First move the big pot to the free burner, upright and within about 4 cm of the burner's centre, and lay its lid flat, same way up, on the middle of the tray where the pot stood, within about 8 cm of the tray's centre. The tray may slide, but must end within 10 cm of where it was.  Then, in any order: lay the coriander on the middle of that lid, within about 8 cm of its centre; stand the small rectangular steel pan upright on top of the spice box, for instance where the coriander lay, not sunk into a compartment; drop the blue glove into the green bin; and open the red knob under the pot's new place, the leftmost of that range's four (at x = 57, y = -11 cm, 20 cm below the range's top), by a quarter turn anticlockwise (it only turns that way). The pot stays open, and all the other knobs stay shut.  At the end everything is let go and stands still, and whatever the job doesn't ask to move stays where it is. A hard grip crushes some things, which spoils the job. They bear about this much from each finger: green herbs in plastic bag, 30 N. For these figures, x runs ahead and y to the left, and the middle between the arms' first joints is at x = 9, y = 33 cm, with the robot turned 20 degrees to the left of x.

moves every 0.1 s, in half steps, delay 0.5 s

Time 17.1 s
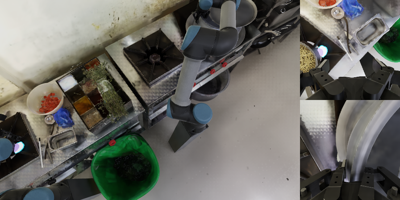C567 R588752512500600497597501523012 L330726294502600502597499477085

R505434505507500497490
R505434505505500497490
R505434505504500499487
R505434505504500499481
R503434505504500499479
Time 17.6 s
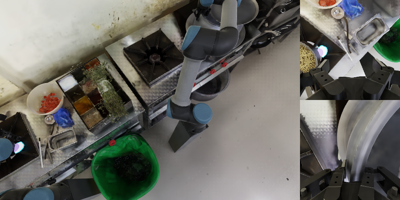C567 R588746512499600497597501523012 L330726294502600502597499477085

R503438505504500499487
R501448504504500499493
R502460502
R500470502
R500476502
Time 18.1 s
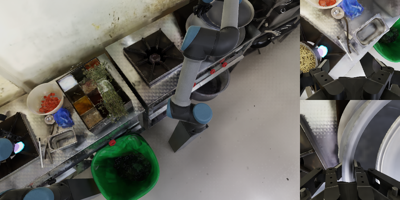C567 R589740512500600497597501523010 L330726294502600502597499477085

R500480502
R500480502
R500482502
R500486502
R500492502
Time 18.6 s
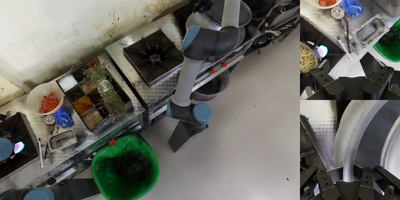C567 R589735513500600498597501523000 L330726294502600502597499477085

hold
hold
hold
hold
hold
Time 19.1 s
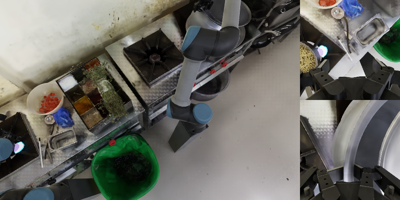C567 R589733513500600499597500523000 L330726294502600502597499477085

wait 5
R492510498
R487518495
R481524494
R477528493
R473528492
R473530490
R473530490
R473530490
